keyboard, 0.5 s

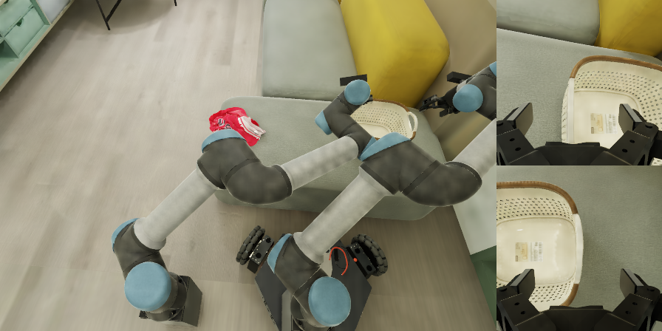R 766 801 784, -12 95 30, 99 15 -9, 85. L 445 798 820, 31 75 59, 95 -31 -11, 85. Camera 1433, 2 84 54, 100 -3 0

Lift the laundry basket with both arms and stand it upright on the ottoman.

R> f1 L> r1
